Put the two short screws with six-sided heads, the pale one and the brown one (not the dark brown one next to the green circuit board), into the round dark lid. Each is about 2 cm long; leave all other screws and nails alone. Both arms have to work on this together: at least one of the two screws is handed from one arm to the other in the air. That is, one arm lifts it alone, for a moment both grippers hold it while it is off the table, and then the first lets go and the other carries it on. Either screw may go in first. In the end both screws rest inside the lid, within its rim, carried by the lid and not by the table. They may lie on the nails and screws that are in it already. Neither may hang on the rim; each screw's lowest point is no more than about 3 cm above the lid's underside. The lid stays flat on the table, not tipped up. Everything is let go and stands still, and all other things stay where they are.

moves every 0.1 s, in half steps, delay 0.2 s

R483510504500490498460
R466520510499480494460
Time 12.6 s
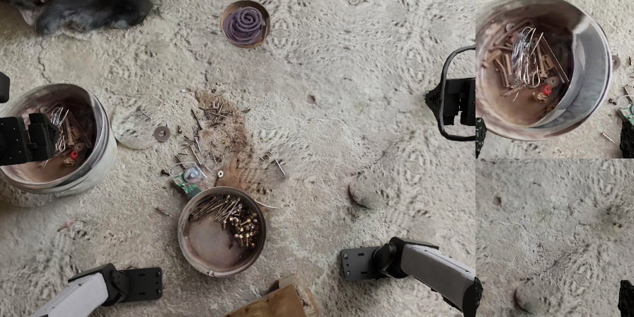C577 R591628306495588547600501508094 L413629290497590544600498510094

R446536515499468490460
R433540522502460486462
R449530520504468486473
R453526524508468485491
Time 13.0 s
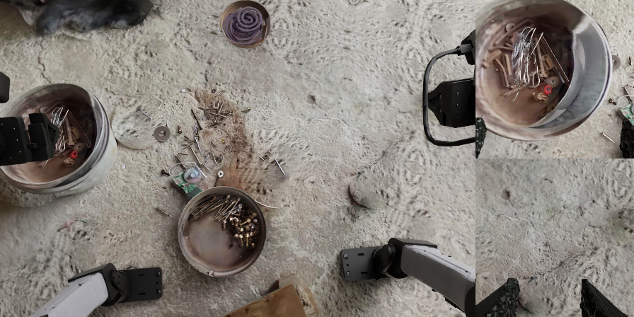C577 R583634307490590543597500522026 L413629290497590544600498510094

R448530528508464485500
R455528522506470487500
R450530526504466484500
R446536529504464484500
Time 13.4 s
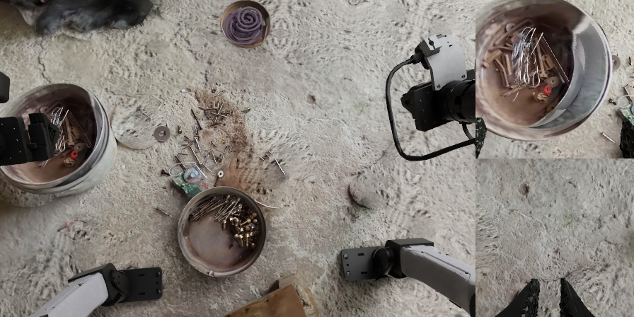C577 R574639309486590542591495540017 L413629290497590544600498510094

R453534524504468486500
R451540524504466484500
R446538527504464484500
R451532524504468486500
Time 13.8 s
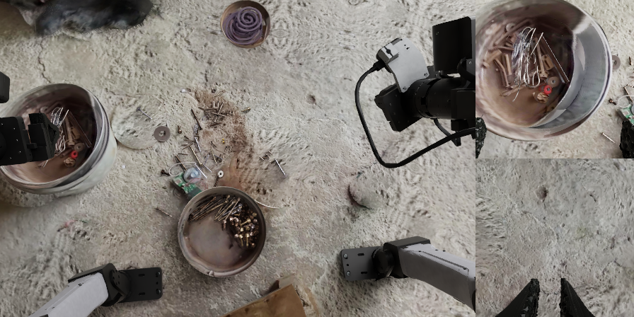C577 R566644312484591539583490555017 L413629290497590544600498510094

R446538525504466484500
R444542525504462484500
R451536522504466486500
R447540523502464486500
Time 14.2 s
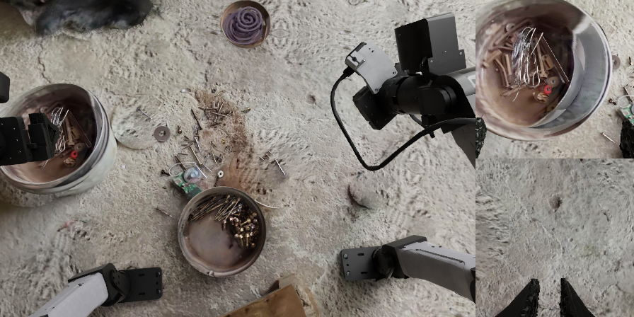C577 R556649315482591537570486570017 L413629290497590544600498510094

R442542525504462484500
R449534520504466486500
R443536523504464486500
R440534527506462487500
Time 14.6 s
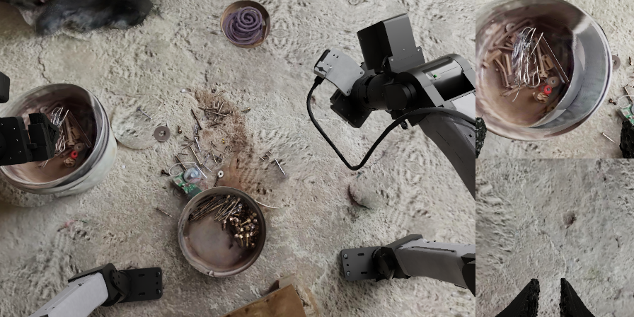C577 R547657318481593532555483582017 L413629290497590544600498510094

R447526523505466489500
R440524529507462489500
R435520532507460489500
R442514529509466489500
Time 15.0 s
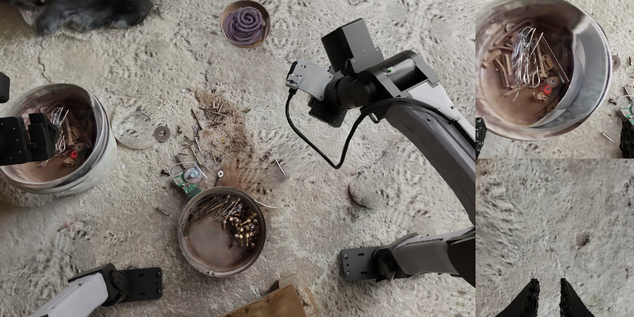C577 R539664319482595527539482590017 L413629290497590544600498510094

R438524526505462489500
R436528526506460487500
R444520525505466489500
R441528523505462489500
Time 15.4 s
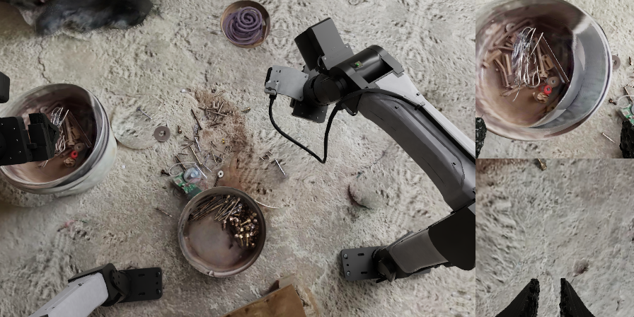C577 R530669323481595524520479596017 L413629290497590544600498510094

R437530522504458486500
R445522521505464489500
R441530519504462486500
R441536517502458484500
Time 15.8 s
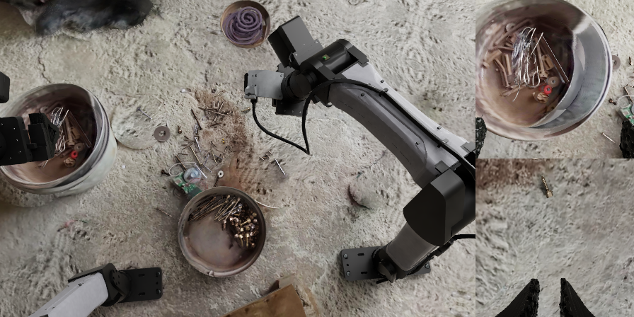C577 R520675327481596522500478598017 L413629290497590544600498510094

R448528515502464486500
R455538506496464483500
R464538501494464481500
R467536502494466483500
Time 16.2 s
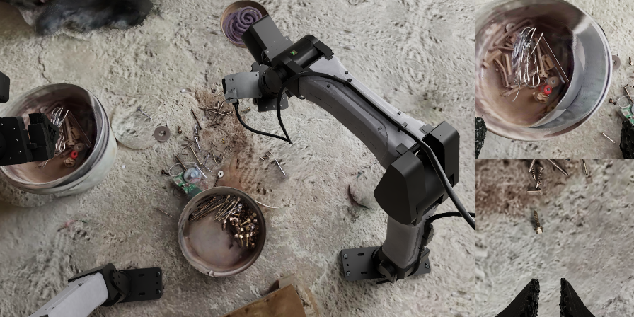C577 R510680331481596521482476595017 L413629290497590544600498510094

R483542490485476478500
R498542482477486475500
R505540478475492473500
R514538472473494472500
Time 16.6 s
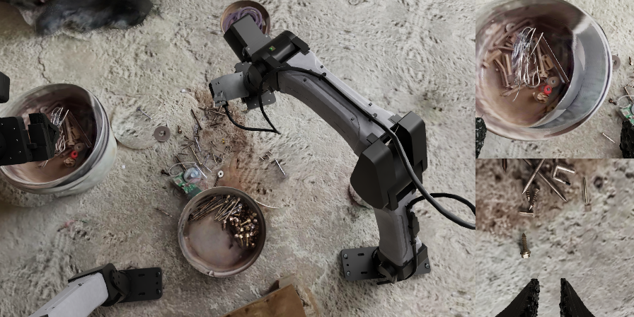C577 R504684334483597517469478593017 L413629290497590544600498510094

R519532464475496475500
R521528464477496477500
R521528464477496477500
R518526466478496479500
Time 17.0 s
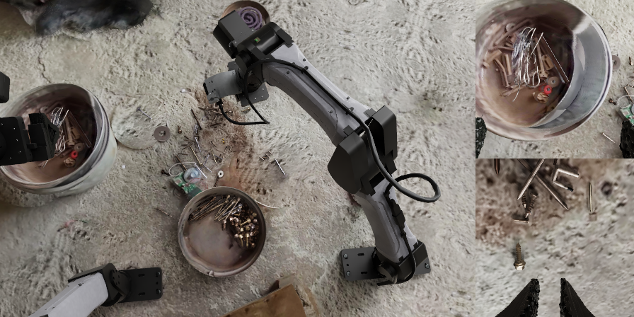C577 R503688335489599510467487594017 L413629290497590544600498510094

R520528466478496479500
R523526463478496479500
R520520466482498482500
R523518465482498482500
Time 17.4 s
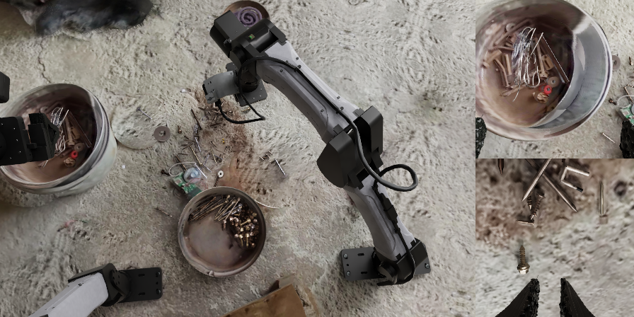C577 R503690335493600506467492594017 L413629290497590544600498510094

R522516467484498484500
R520514468486498486500
R520514468488498486500
R518514470488498486500
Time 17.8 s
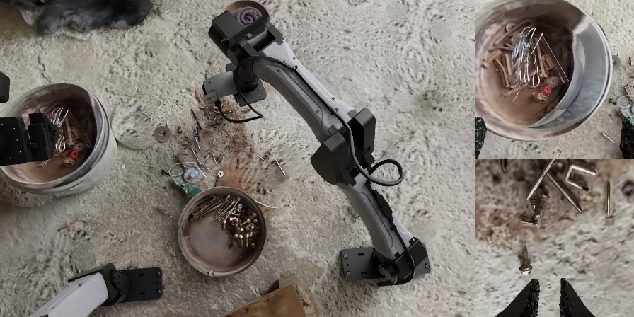C577 R503691334495600504467495594017 L413629290497590544600498510094

R518514470488498486500
R518514472488498486500
R515514474490498487500
R515514474489498489500
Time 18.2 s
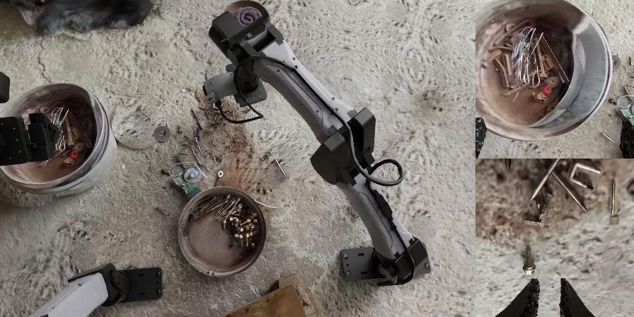C577 R503691334495600503466496594017 L413629290497590544600498510094

R516514472490498487500
R516514472489498489500
R516514472489498489500
R516514472489498489500
R513508475491498489500
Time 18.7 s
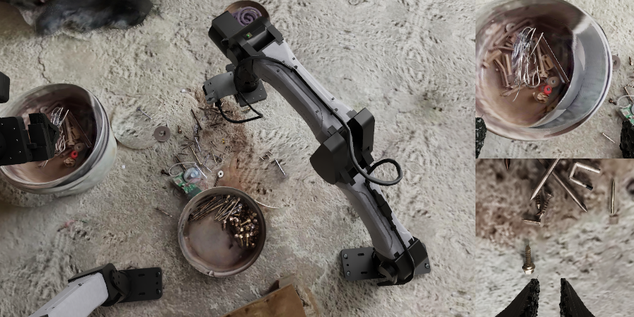C577 R504692334496600502466496594017 L413629290497590544600498510094

R513506475491498491500
R513506477491498491500
R513506477491498491500
R513506479491498491500
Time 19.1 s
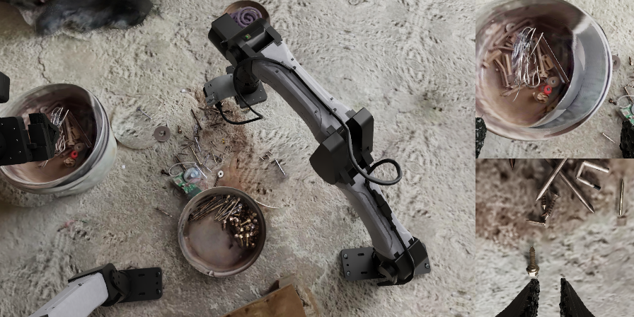C577 R504692333497600502466497594017 L413629290497590544600498510094

R513506479491498491500
R510506481493498491500
R510508481493498491500
R510510481493498491500
R510510481493498491500
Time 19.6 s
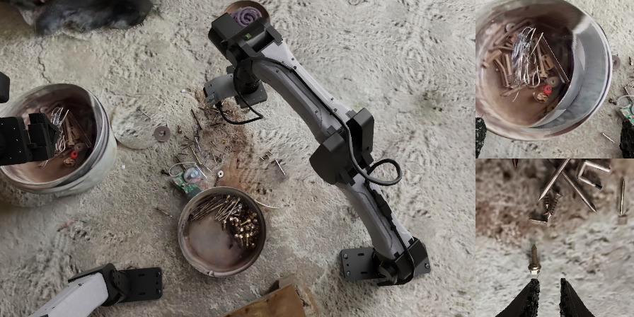C577 R504691333497600502466497594017 L413629290497590544600498510094

R512510481491498491500
R512510481491498491500
R510510481493498491500
R512512481493498491500
R512512481491498491500
R510510483493498493500
R508506485495498493500
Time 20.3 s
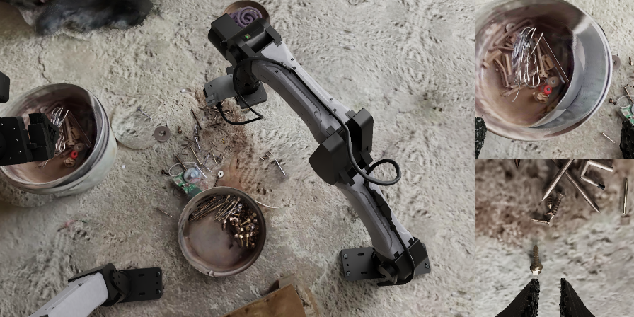C577 R504692333498600501466498594017 L413629290497590544600498510094

R508508483493498493500
R508508485493498493500
R508508483493498493500
R508508483493498493500
R510510483493498493500
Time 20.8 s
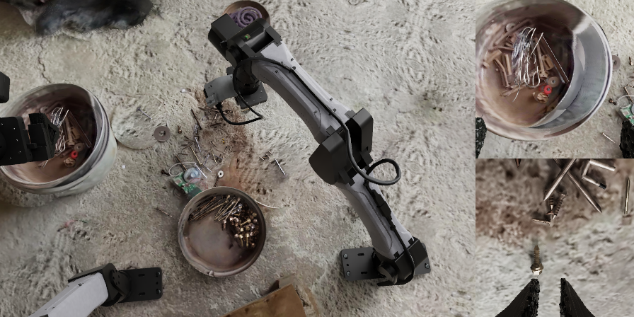C577 R504691333498600501466498594017 L413629290497590544600498510094

R510508483493498493500
R510508483493498493500
R510508483493498493500
R510508483493498493500
R510508483493498493500
R510508483493498493500
R508508485495498493500
R505508489495500495500
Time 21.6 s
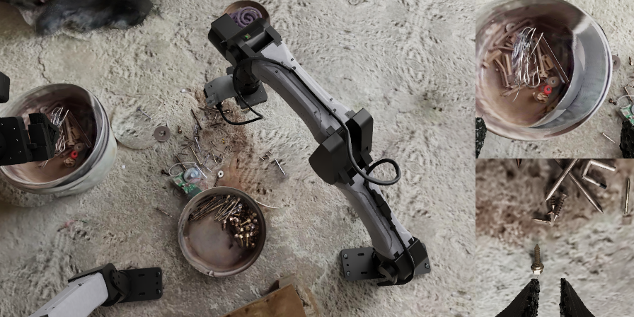C577 R504692332498600500466499594017 L413629290497590544600498510094

R505508493
R504506497
R502506498
R502506500
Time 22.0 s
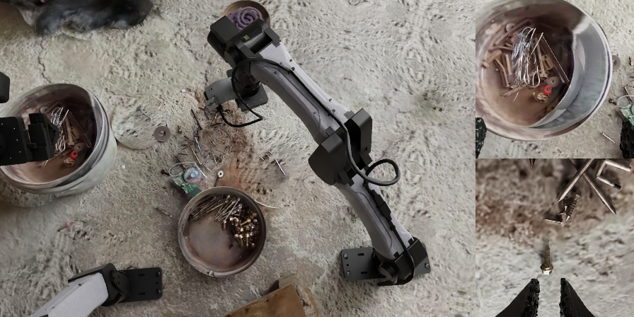C577 R505692331500600499465501594017 L413629290497590544600498510094

R502506500
R502506500
R502504500
R502504500
R502506500
R502506500
R502504502
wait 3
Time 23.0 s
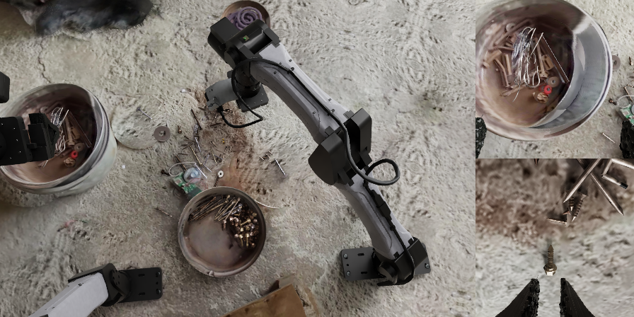C577 R505693330501600498465502594017 L413629290497590544600498510094

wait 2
R494510499
R490516497
R489520495
R488518496
R486512502505500505500
R485508508507502505500
R485504510509502507500
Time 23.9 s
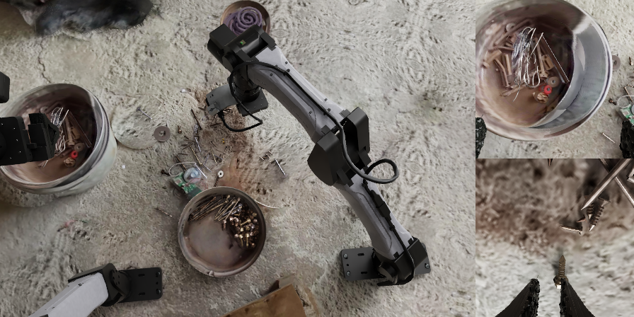C577 R506697328504600494465507593017 L413629290497590544600498510094

R482494516511502509500
R484494514511502509500
R484494512509502507500
R484494514509502507500
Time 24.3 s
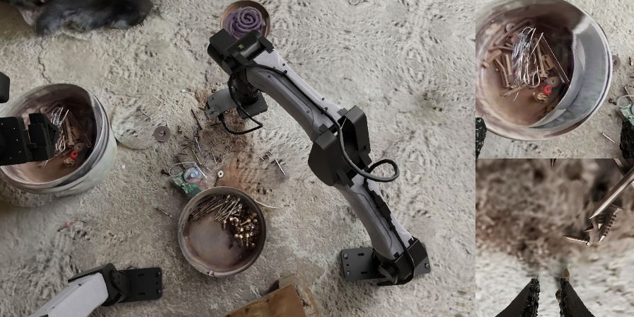C577 R506699328504600494465507593017 L413629290497590544600498510094

R484494514509502507500
R484494514509502507500
R484494512509502507500
R484494512509502507500
R484494512509502507500
R484494514509502507500
R484494514509502507500
R484494512509502507500
R484494512509502507500
R484494514509502507500
R482494512509502507500
R484494512509502507500
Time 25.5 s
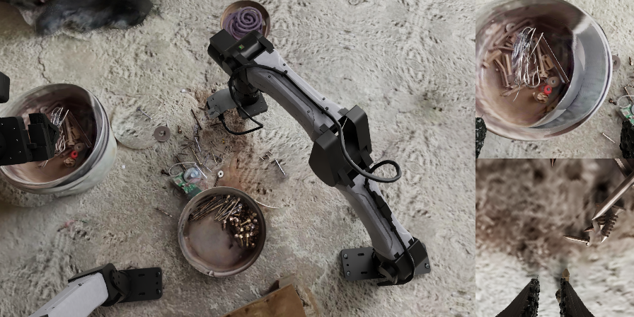C577 R506699328504600495465506593017 L413629290497590544600498510094

R484494514509502507500
R484494512509502507500
R484494514509502507500
R484494512509502507500
R484494512509502507500
R484494514509502507500
R484494512509502507500
R482494512509502507500
R484494512509502507500
R482494514509502507500
R480494516509502507500
R480494516509502507500
R480492516509502507500
R480494516509502507500
R482494514509502507500
R482494514507502507500
R484494512507502507500
R484494512507502505500
R484496512507502505500
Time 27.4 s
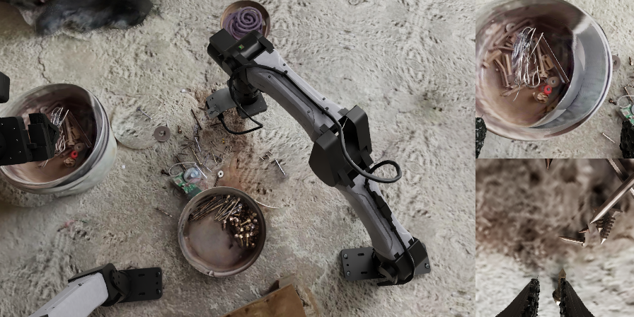C577 R505699328503600495464505593017 L413629290497590544600498510094

R484496512507502505500
R485496510507502505500
R485496510507502505500
R486496512507502505500
R486496512507502505500
R486496512507502505500
R486496512507502505500
R486496512507502505500
R489496511505502505500
R491496507503502504500
R493496505
R496496503
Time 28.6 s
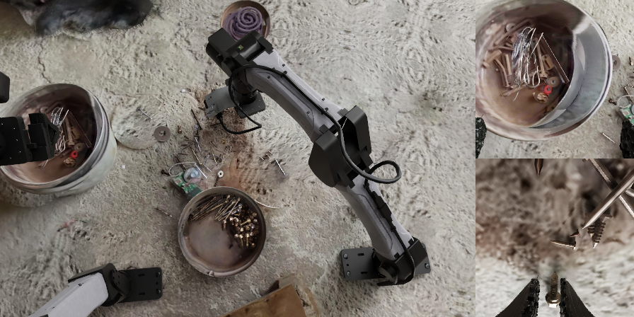C577 R504699329502600497464503593017 L413629290497590544600498510094

R496496503
R496496503
R496496503
R498496504
R498496504
R496496503
R496496501
R496496501
R498496502
R498496502
R498496502
R498496502
R498496502
R498496502
R498496502
R498496502
R498496502
R498496502
R498496502
R498496502
R498496502
R498496502
R498496502
R498496502
R500496502
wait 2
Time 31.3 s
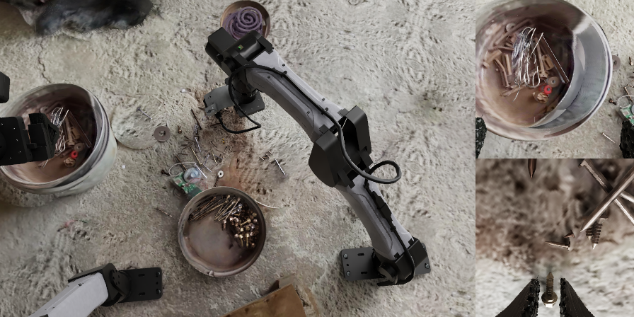C577 R504699330501600498465502594017 L413629290497590544600498510094

hold
R500502500
R500506500
R500510500
R502514498
R504514497
R505510495
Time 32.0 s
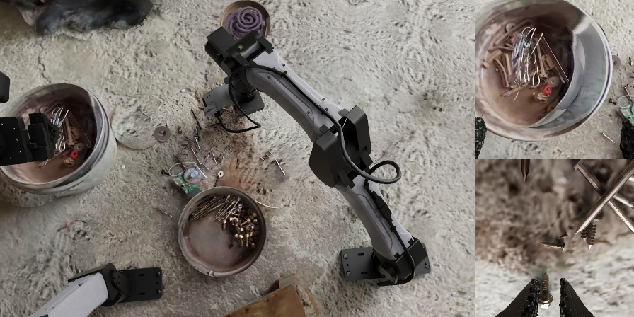C577 R503699330500600499465501594017 L413629290497590544600498510094

R504504497
R505504495
R505504495
R505504495
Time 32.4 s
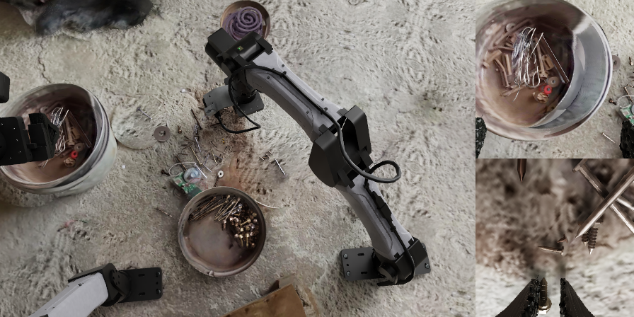C577 R503700330500600499465501594017 L413629290497590544600498510094

R505504495
R505504495
R505504495
R505504495
R504502497
R504502497
R504502497
R504502497500500498495
R504502497500500498495
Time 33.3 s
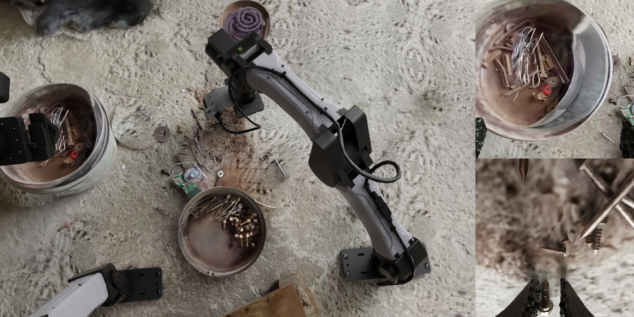C577 R504700330500600499465501594017 L413629290497590544600498510094

R505502495498500498493
R505502493498500498494
R505502495498500498495
R505502495498500498495
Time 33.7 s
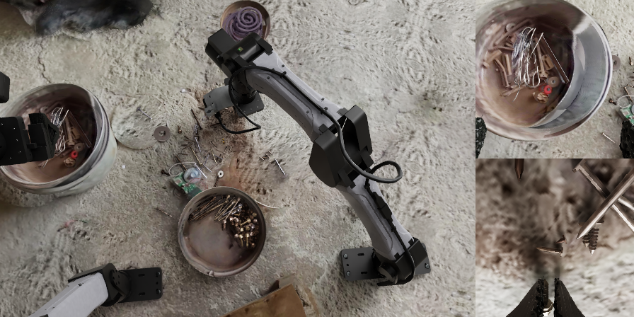C577 R503700330500600500465500594005 L413629290497590544600498510094

R503502494
R502500496
R502502496
R503502494
R503502494498500500505
R502502496
R503502494
R504502497
R504502497
R504502497
R504502497
R502502496
R504502497
R504502497
R504502497
R504502497
R504502497
R504502497
R504502497
R504502497
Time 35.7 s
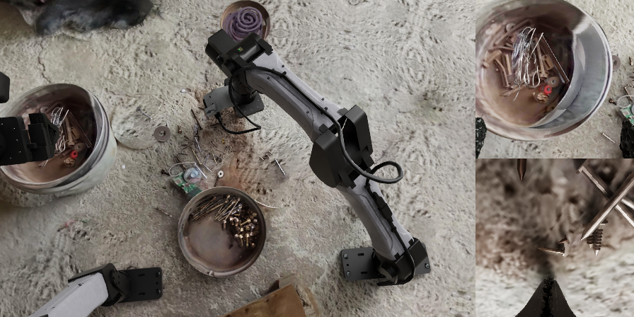C577 R503700330500600500465500594003 L413629290497590544600498510094

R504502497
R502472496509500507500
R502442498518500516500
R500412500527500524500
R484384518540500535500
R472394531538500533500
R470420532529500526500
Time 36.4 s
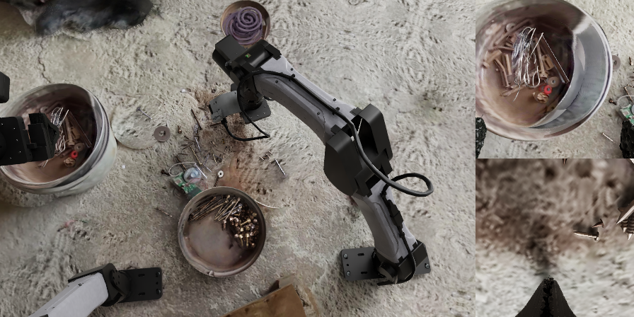C577 R507695326497600504465495594002 L413629290497590544600498510094

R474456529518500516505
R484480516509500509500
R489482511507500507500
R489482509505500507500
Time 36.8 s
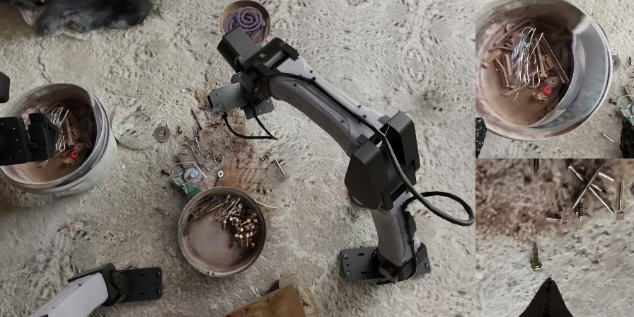C577 R505688329488598514466483593000 L413629290497590544600498510094

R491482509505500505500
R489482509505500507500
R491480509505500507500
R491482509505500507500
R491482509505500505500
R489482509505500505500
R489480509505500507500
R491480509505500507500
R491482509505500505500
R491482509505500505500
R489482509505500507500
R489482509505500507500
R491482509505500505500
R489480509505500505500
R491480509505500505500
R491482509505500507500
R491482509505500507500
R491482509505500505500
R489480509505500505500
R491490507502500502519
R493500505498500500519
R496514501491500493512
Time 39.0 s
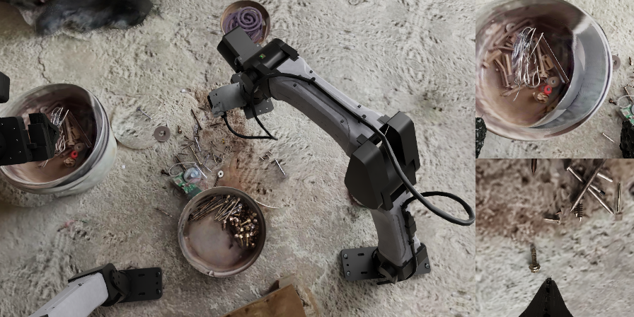C577 R505688329488598514466482592007 L413629290497590544600498510094

R496528499487500490500
R501530494485500488500
R508534485484500486500
R508524487485500488500
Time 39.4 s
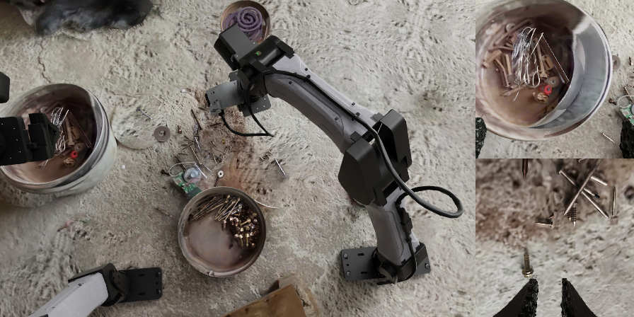C577 R504691330491599511466486593019 L413629290497590544600498510094

R505520489485500488500
R505520489487500488500
R505516489489500491500
R508516485487500490500
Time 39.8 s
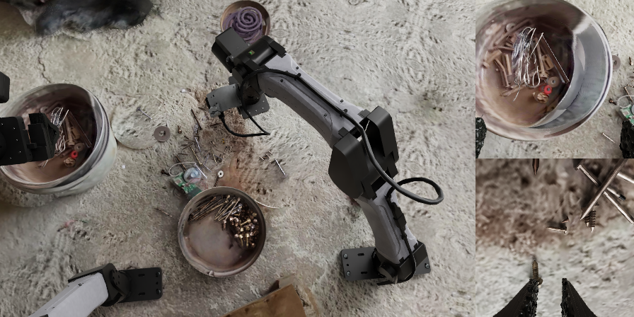C577 R504694329495600506465492594019 L413629290497590544600498510094

R506514487489498491500
R503514490489498491500
R505514489489500491500
R505510489491500493500
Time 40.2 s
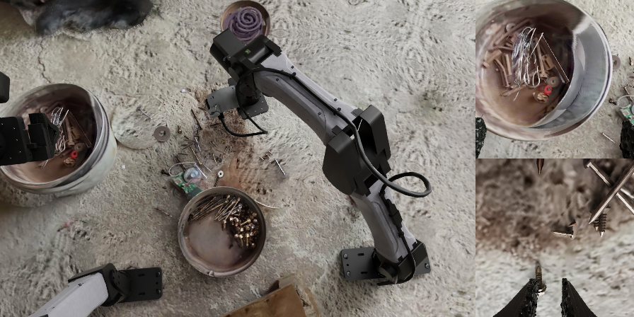C577 R505696329498600503465497594019 L413629290497590544600498510094

R506508487493498493500
R505504489495498495500
R503504490495498495500
R503504490495498495500
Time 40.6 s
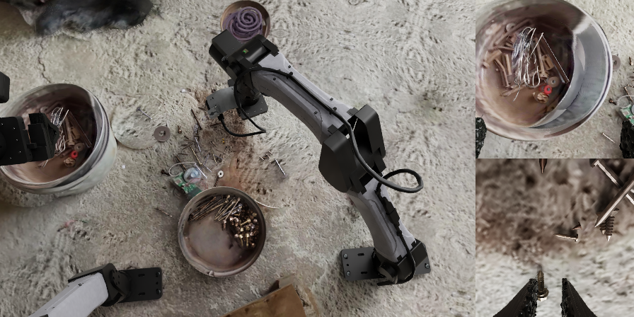C577 R505697328499600501465498594019 L413629290497590544600498510094

R503504490495498495500
R503504490495498495500
R503504490495498495500
R503504492
R503502494
hold
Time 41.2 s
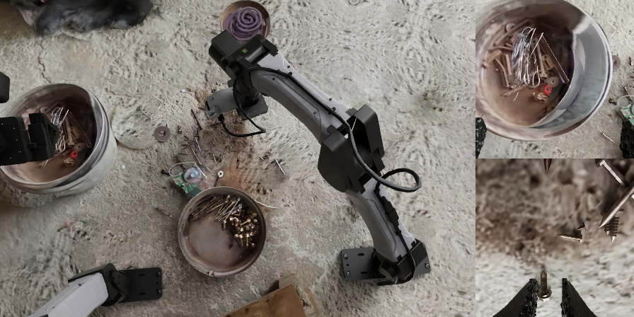C577 R505698328500600500465501594019 L413629290497590544600498510094

hold
hold
hold
hold
